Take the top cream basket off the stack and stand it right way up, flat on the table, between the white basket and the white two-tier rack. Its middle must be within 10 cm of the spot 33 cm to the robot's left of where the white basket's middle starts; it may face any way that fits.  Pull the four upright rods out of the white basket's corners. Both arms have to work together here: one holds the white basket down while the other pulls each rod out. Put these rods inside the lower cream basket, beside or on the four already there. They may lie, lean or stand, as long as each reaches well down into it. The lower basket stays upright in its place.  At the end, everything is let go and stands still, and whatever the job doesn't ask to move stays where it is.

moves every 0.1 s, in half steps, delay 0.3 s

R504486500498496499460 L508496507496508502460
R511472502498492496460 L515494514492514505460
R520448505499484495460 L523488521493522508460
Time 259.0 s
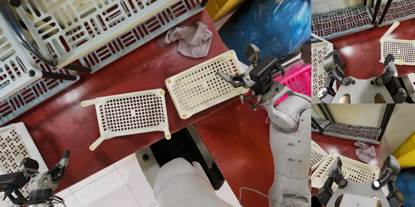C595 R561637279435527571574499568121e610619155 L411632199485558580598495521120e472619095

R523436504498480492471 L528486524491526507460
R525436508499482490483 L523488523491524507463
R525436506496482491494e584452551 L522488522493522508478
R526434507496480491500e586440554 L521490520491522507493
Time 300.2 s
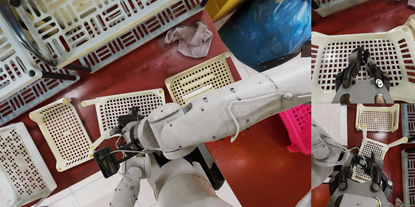C595 R466629208435569468456499590046e580572256 L479676231492553584600500509000e454621107

R441534474496500507500 L499518490
R452542476 L499518490
R464544478 L499518490
R473534484499500502500e476534481 L499518490
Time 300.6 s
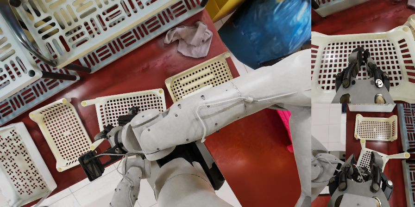C595 R452633203430563466456499590046e569580253 L479676231492553584600500509000e454621107

R479528488e484532484 L499518490
R481524489 L499518490
R483518490 L499518490
R488516493499498502500 L497518489
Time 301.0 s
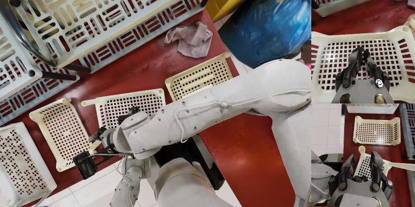C595 R445641199429561466456499590046e562585249 L479676231492553584600500509000e454621107

R491516495 L497518489
R491514495 L499518490
R494510494 L499518490
R494510494 L499518490
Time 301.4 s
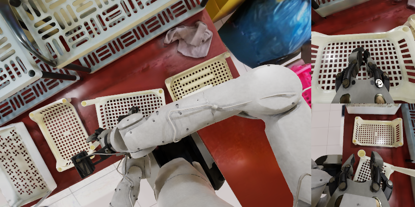C595 R442644198428560465456499590046e559588247 L479676231492553584600500509000e454621107

R493512496 L499518490
R494510494 L499518490
R498506496 L499518490
L499518490
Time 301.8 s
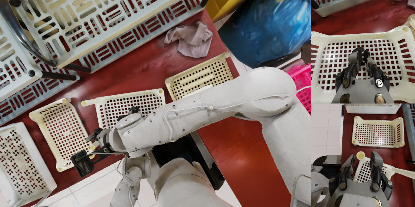C595 R440646197428560465456499590046e558589246 L479676231492553584600500509000e454621107

L499518490
L497518489
L499518490
L499518490
L497518489
L499518490
R499500497499500502460 L499518490
R499500495499500502460 L499518490
R500500496500500500467 L499518490
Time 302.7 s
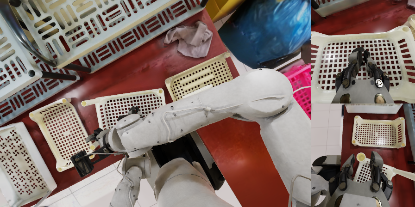C595 R440647196428560465456499590046e557590246 L479676231492553584600500509000e454621107

R499500497500500500481 L499518490
R499486497500500500481 L497518489
R499470497500500500481 L499518490
R499442497 L499520490
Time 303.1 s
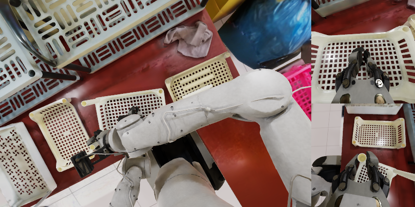C595 R440647196428560465456499590020e557590246 L479676231492553584600500509000e454621107

R497420498 L496520491
R497444501 L496518491
R498470503 L496518491
R501488503e503506499 L496518491
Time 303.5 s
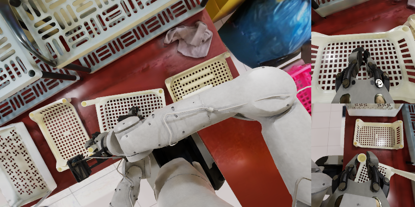C595 R440641195428560465456500590020e557588247 L479676231492554584600499509000e454621107

R501494503e504508498 L496518491
L496518491
L496518491
L496518491
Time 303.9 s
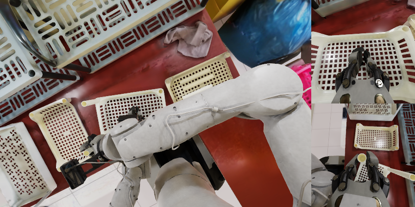C595 R439635196428560465456499590020e557586248 L479676231492554584600499509000e454621107

L496518491
L496518491
L496518491
L496518491
R503486502502500492490 L496518491
R507472504506502487490 L496518491
R508436507511502481490 L496518491
R515418509515500472490 L496518491
R517406510518500471490 L496518491
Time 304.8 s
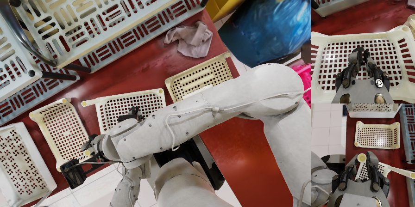C595 R441634196431563466456500590020e557584248 L479676231492554584600499509000e454621107

R520414514519500469490 L496518491
R530434516517500468490e462436489 L496518491
R539446517517502468490e469438489 L496518491
R553468516517502468490 L496518491
